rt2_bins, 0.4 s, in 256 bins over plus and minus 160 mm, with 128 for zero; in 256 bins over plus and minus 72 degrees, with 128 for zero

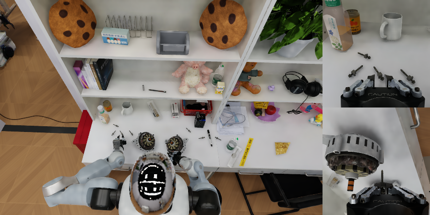R 345 -64 107, 53 46 -71, -84 41 -36, 10. L 493 302 41, 82 14 -56, 18 -98 0, 22. Camera -143 -26 1368, 57 2 -82, 5 -100 1

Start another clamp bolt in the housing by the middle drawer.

0 128 128 128 128 128 128 255 128 128 127 128 128 128 198
